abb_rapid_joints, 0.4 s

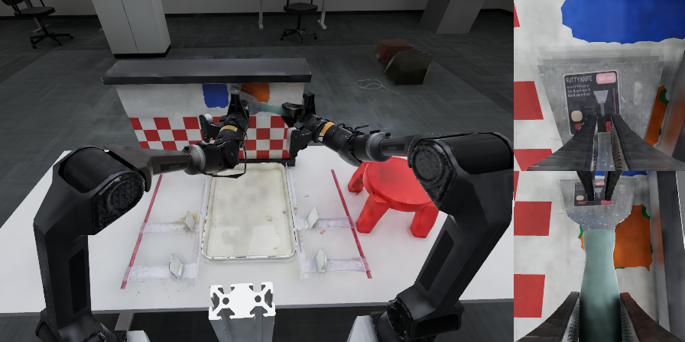R joints 8 106 -59 -43 -48 -60, 480 -117 274, 84 55 -1, 0 2 100, 27. L joints -38 114 -77 -38 -40 -64, 511 0 273, 97 -25 -1, 1 0 100, 9. Camera -121 -4 637, 72 -4 -70, -5 -100 -1
T_ROB_R: MoveAbsJ [7.9,105.6,-59.3,-42.7,-47.5,-60.2], vmax, fine, tool0;
T_ROB_R: g_MoveTo 26.7;
T_ROB_L: MoveAbsJ [-38.1,113.6,-77.2,-37.7,-40.4,-64.4], vmax, fine, tool0;
T_ROB_L: g_MoveTo 9.2;

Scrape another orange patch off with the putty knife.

T_ROB_R: MoveAbsJ [7.5,104.5,-58.3,-43.3,-48.8,-59.9], vmax, fine, tool0;
T_ROB_R: g_MoveTo 0.0;
T_ROB_L: MoveAbsJ [-38.4,114.0,-77.6,-38.2,-41.5,-64.2], vmax, fine, tool0;
T_ROB_L: g_MoveTo 8.9;
